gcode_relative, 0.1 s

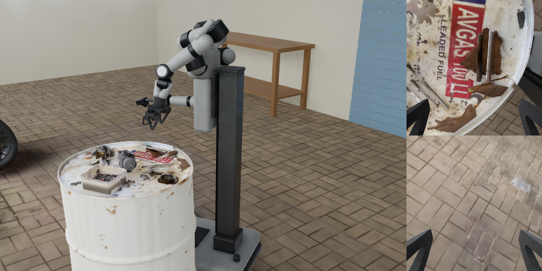R 579 -295 -87, 71 -17 -68, -1 -97 24, 89. L 113 386 157, 16 0 -99, 5 -100 1, 89. Base. Camera -843 2035 794, 38 -86 -34, -92 -40 0

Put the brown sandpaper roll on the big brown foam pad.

T1 G91 G1 X0.0 Y0.0 Z0.0 A0.0 B0.0 C0.0 S88.9
T2 G91 G1 X0.5 Y-0.4 Z0.2 A0.1 B0.0 C-0.2 S90.0
